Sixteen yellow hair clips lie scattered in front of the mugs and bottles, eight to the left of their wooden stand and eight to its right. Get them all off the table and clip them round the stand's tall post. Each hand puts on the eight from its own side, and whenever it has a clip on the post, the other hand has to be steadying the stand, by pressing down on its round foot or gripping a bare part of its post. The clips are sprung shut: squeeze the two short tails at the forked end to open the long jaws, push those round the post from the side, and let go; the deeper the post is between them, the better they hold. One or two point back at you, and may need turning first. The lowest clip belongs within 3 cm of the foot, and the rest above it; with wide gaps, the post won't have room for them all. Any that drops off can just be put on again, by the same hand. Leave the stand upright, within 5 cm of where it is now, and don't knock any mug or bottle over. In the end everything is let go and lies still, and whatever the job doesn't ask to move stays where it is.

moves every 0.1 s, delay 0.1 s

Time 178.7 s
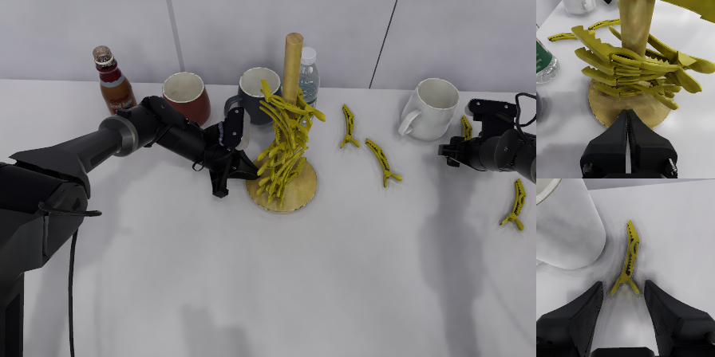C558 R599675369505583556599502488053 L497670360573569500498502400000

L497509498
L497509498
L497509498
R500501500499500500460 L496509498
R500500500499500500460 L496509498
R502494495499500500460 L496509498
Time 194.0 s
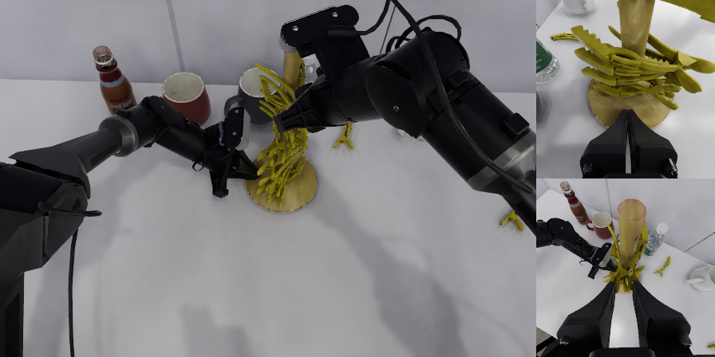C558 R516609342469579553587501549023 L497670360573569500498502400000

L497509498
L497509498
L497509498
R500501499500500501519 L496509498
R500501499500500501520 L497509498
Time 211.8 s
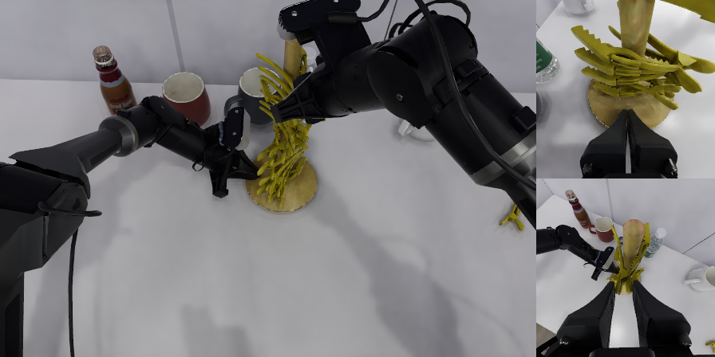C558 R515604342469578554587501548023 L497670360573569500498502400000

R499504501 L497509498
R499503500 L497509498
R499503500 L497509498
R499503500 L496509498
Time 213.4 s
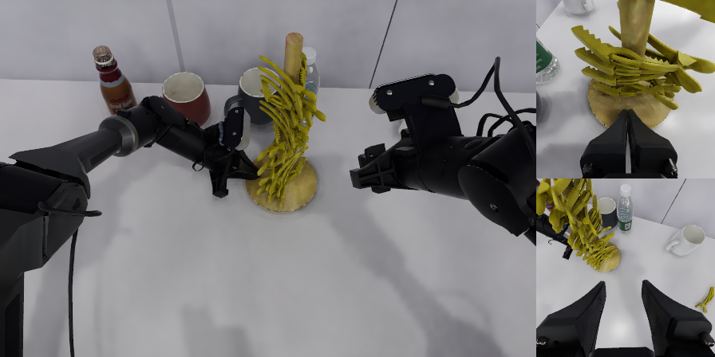C558 R542619327481579558595501530047 L497670360573569500498502400000

R569542508506518501500 L497509498
R569542508506518500500 L497509498
R568542507506518500500 L497509498
R567543506506518500500 L497509498
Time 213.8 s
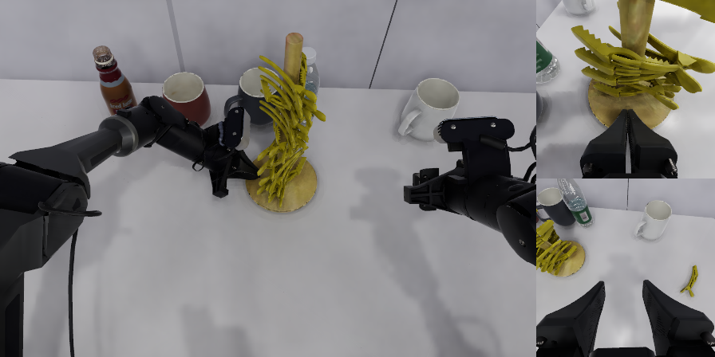C558 R565635329494576564600501508049 L497670360573569500498502400000

R567543506506517499506 L496509498
R567545506505516498506 L496509498
R567547506504515498500 L497509498
R566547506503514499500 L497509498
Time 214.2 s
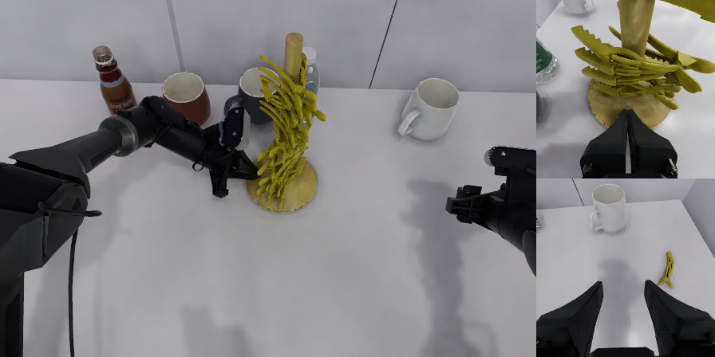C558 R588650331509573568599501487054 L497670360573569500498502400000

R558542505503512500500 L497509498
R551536504503509500500 L497509498
R535526502502506499500 L497509498
R524518500502504500500 L496509498
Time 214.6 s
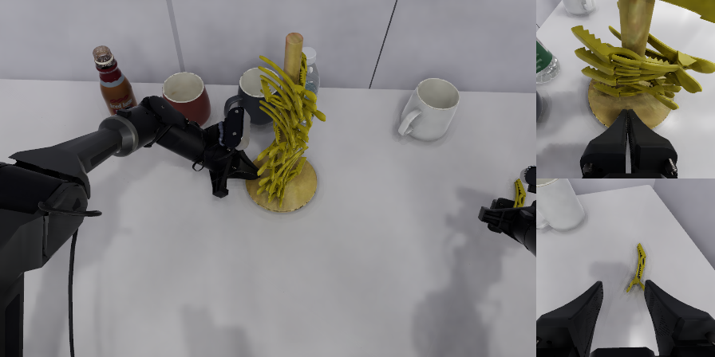C558 R607663332518571568596501473054 L497670360573569500498502400000

R511510499 L496509498
R504505498 L497509498
R499503497 L497509498
R498503497 L497509498
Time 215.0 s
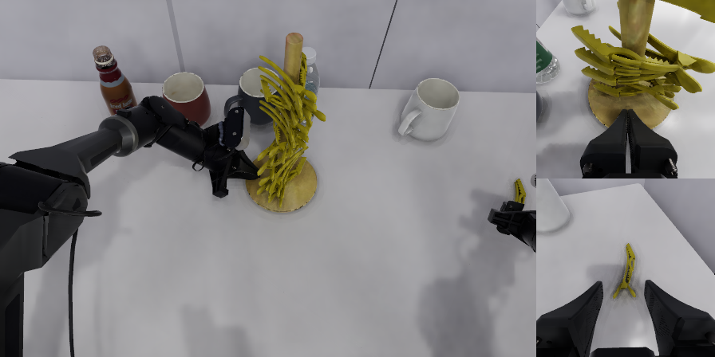C558 R612666333521570569595501470054 L497670360573569500498502400000

R498503497 L497509498
R498503496 L497509498
R499503497 L496509498
R499502498 L496509498
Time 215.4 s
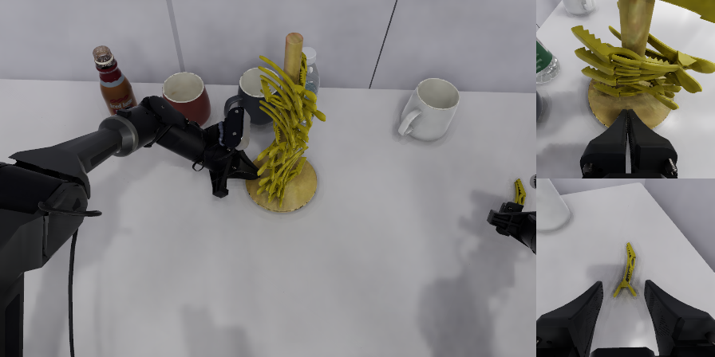C558 R611667333520570569595501470054 L497670360573569500498502400000

L496509498
L497509498
L497509498
L497509498
L497509498
R501511501 L497509498
R502523502 L497509498
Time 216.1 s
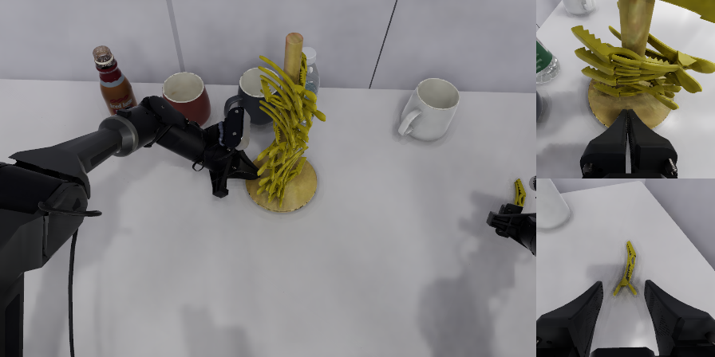C558 R611667332520570568596501470054 L497670360573569500498502400000

R503525502 L496509498
R503520502 L496509498
R503510502 L497509498
R502504501 L497509498
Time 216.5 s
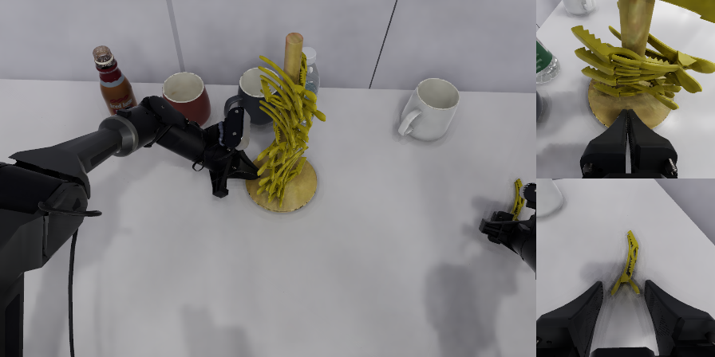C558 R611675333519571568596502471054 L497670360573569500498502400000

L497509498
L497509498
L497509498
L496509498
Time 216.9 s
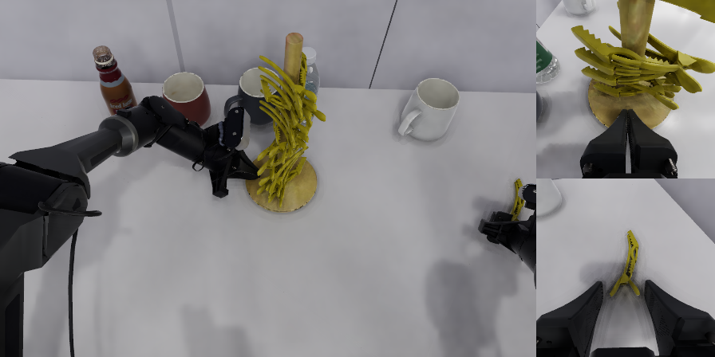C558 R612675333520570569596502471054 L497670360573569500498502400000

L496509498
L497509498
R501500500500500500460 L497509498
R500499500500500500460 L497509498
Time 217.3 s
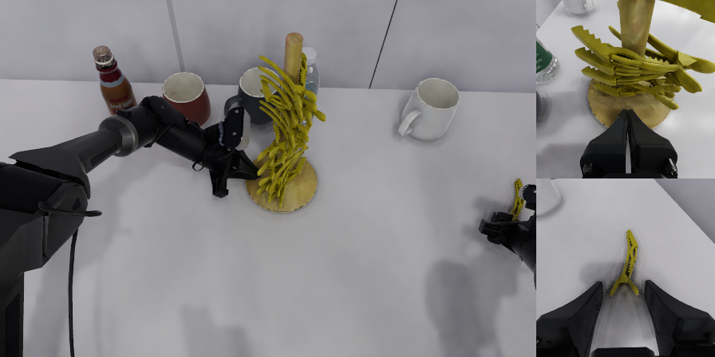C558 R612675333520570568596502471047 L497670360573569500498502400000

R499491500500501499460 L496509498
R498483500500501499477 L497509498
R489464499499499498477 L497509498
R480447499500496497477 L497509498
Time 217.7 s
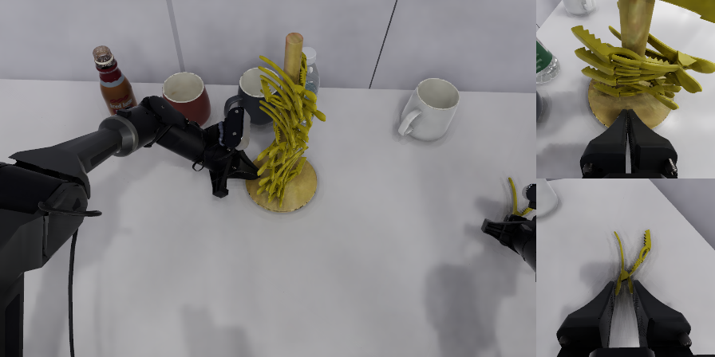C558 R612674332521570568595501469023 L497670360573569500498502400000

R468436498500492497490 L496509498
R460432497500489497490 L496509498
R454433494500485499490 L497509498
R451434493500483501490 L497509498
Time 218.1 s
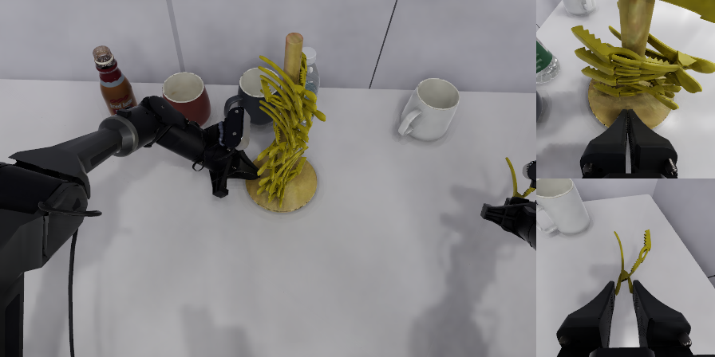C558 R603654331518570569597498477023 L497670360573569500498502400000

R447435492500481503490 L497509498
R445435491500480504490 L497509498
R445437490500480502490 L497509498
R443438489501480501490 L497509498
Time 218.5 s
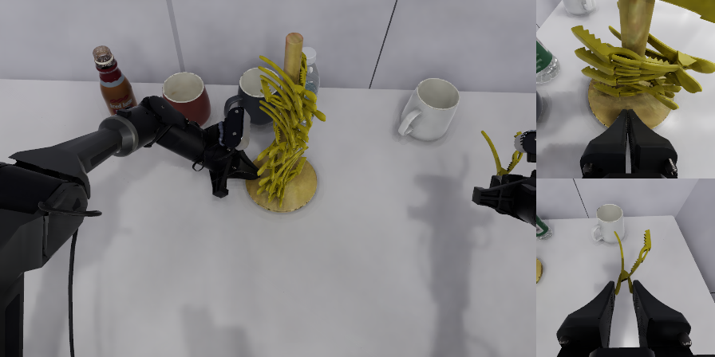C558 R589637330504571571600500494023 L497670360573569500498502400000

R441441487501481501490 L497509498
R441443486501482500490 L496509498
R440448485500484500490 L496509498
R439451485501485500490 L497509498
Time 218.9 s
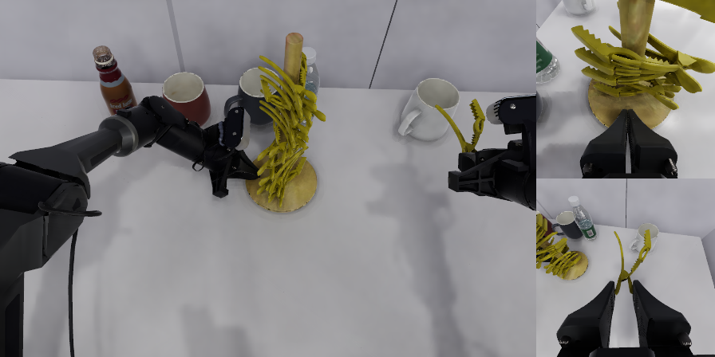C558 R567617328485570569598502519023 L497670360573569500498502400000

R436458485500486500490 L497509498
R434465486500486500490 L497509498
R433472489499487500490 L497509498
R432475491500488500490 L497509498
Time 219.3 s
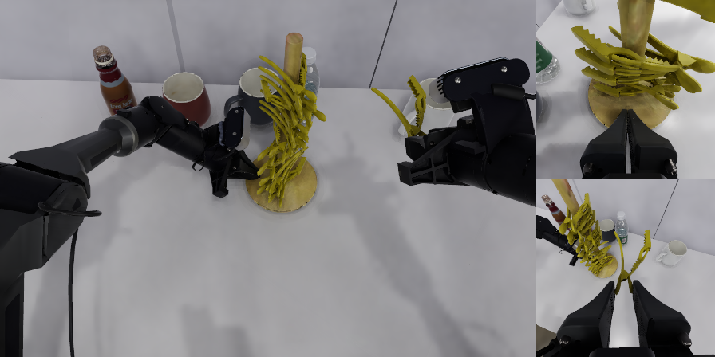C558 R547605324473570566594502535023 L497670360573569500498502400000

R443482498501490500490 L496509498
R453488504501493500490 L496509498
R470494508501496499490 L497509498
R481497509 L497509498
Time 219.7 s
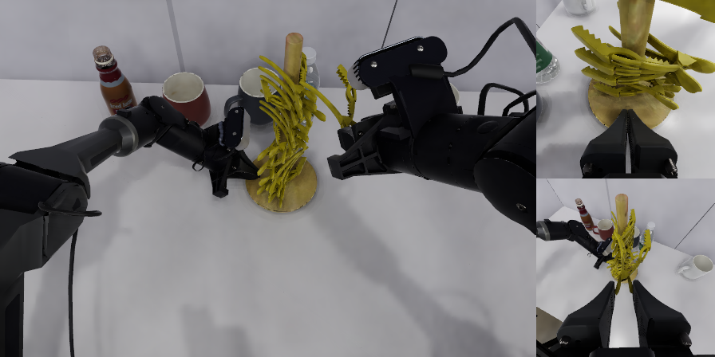C558 R526600324464570561588503548023 L497670360573569500498502400000

R491497505 L497509498
R496495503 L497509498
R499493501 L497509498
R500493500 L497509498
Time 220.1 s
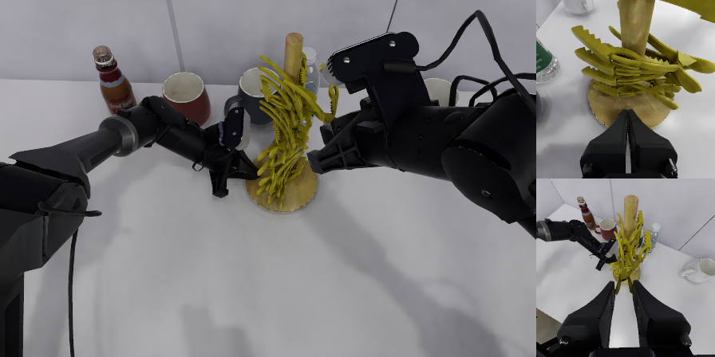C558 R522601326464571560587502549023 L497670360573569500498502400000

R500493500 L496509498
R500493500 L496509498
R500494500 L497509498
R500496500 L497509498
L497509498
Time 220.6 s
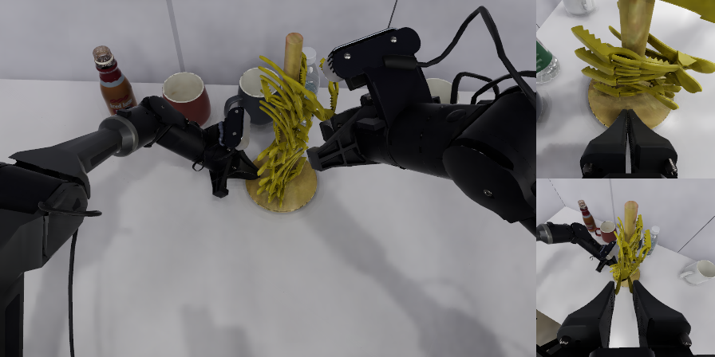C558 R522599327464570561587502549023 L497670360573569500498502400000

L497509498
L496509498
L496509498
L497509498
R498501506 L497509498
R495501512 L497509498
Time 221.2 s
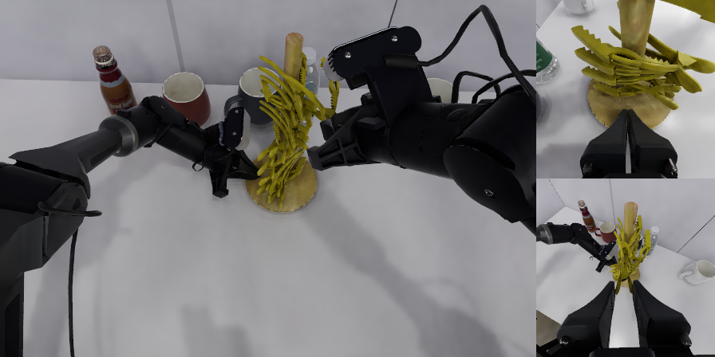C558 R522599327464570562587502549023 L497670360573569500498502400000

R490503521 L497509498
R486504527 L497509498
R484504529 L497509498
R483503529 L496509498
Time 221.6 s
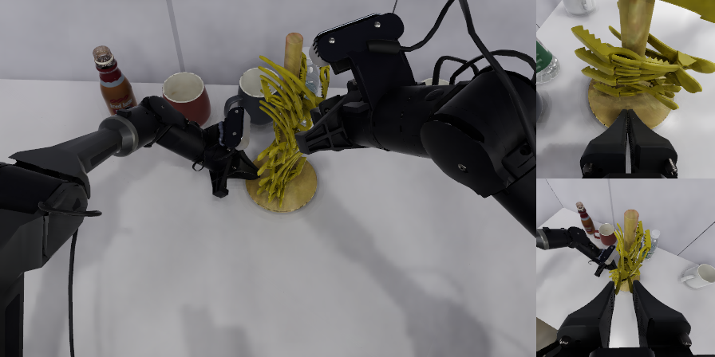C558 R519600333465571561587501548023 L497670360573569500498502400000

R486502525 L496509498
R488502521 L497509498
R492501515 L497509498
R494500511 L497509498
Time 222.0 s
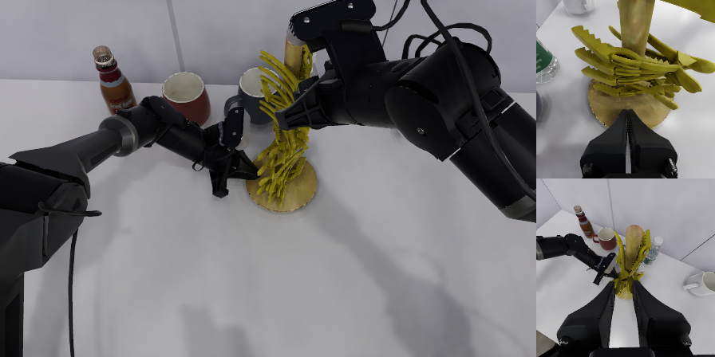C558 R515601340465571561587501549023 L497670360573569500498502400000

R497500507 L497509498
R498500505 L496509498
R499500503 L496509498
R499499503 L497509498
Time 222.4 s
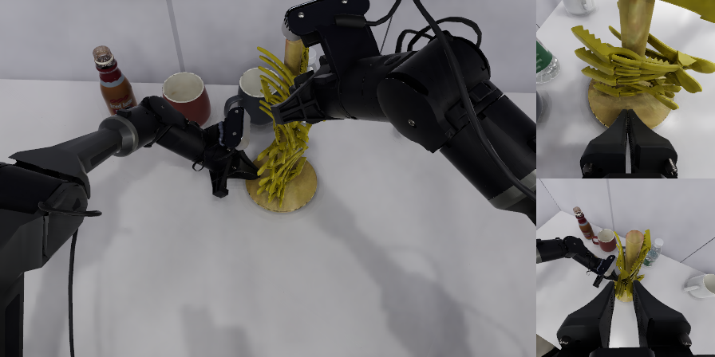C558 R514601342465571561587501548023 L497670360573569500498502400000

R499499503 L497509498
R499499503 L497509498
R499500502501499501519 L497509498
R499500501501500501519 L497509498
R504500492501500501516 L497509498
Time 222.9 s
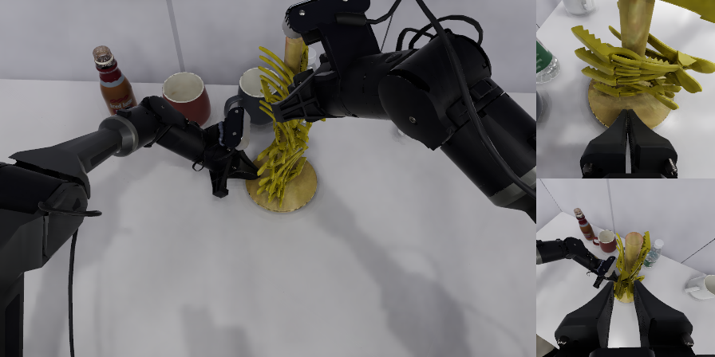C558 R514601342464570561587502549032 L497670360573569500498502400000

R509501483 L496509498
R521498463499500499508 L499499501
R530492448500500500508 L502488504
R532489443500500500513 L487480503499500502514
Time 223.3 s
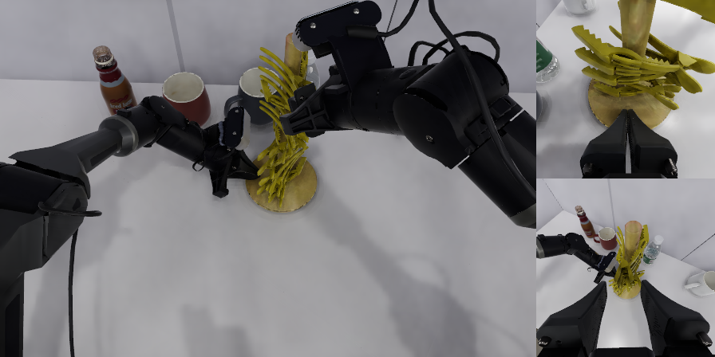C558 R517601336463570561587502549046 L497670360572569500498501400000

R532489445500501499509 L471472502500501501505
R525493459499501498507 L460463501500501500540
R520497471 L455453499501501499539
R512501484 L467453499502501498540
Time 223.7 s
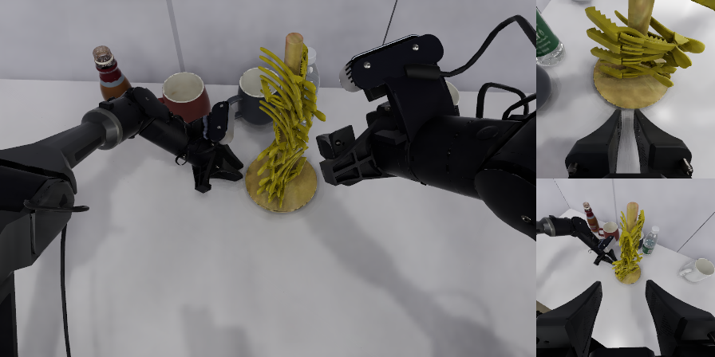C558 R525596320462569562587503550057 L487667361568573498499499400026

R508503491 L479458498502502497523
R505504495 L493468498502502497510
R505503496 L501474498502502497500
R505503496 L504476500503501497500
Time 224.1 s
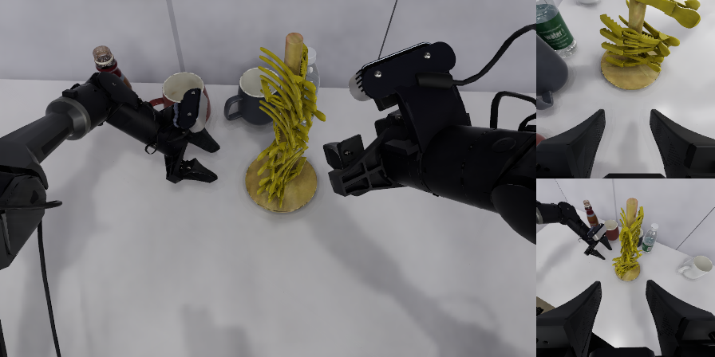C558 R526596318463569562587502550058 L478662361568573498499498400059

R505503496 L505476501503501497500
R504502497 L505476501503501497500
R502501498 L504480501503501497500
L504486502502501497500
